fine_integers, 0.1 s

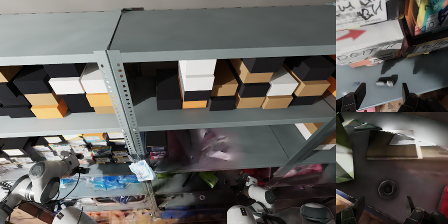R 446 -487 70, 53 31 -79, 51 -86 0, 72. L 351 522 417, 45 -7 -89, -15 -99 0, 63. Camera -104 -34 1430, 69 4 -72, 5 -100 -1
44648,-48672,6998,-27173,-7493,-9310,7212,35089,52215,41737,30138,-2256,7304,6329

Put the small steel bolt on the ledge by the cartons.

44653,-48673,7000,-27171,-7492,-9309,7160,33692,52233,44219,30091,-2324,7264,6267
